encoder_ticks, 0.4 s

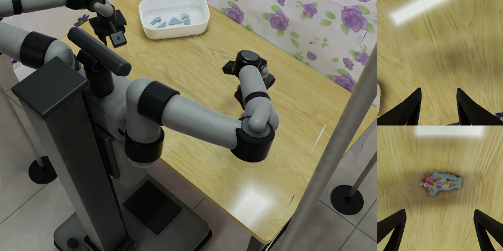R joints -76 71 -74 -126 3 41 -71, 413 -209 90, 0 -1 -100, 100 6 0, 76. L joints -109 105 -103 -137 -3 2 -79, 264 257 139, 0 0 -100, -93 37 0, 40. Torso joints 469. Base. Camera -360 -637 1260, 41 37 -84, 67 -74 0
1181,2856,1203,613,2080,2516,1237,76,809,3238,881,486,2016,2070,1148,40,469,0,0,2048

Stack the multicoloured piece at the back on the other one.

1181,2857,1205,611,2082,2515,1234,77,809,3238,881,486,2016,2070,1148,41,469,0,0,2048
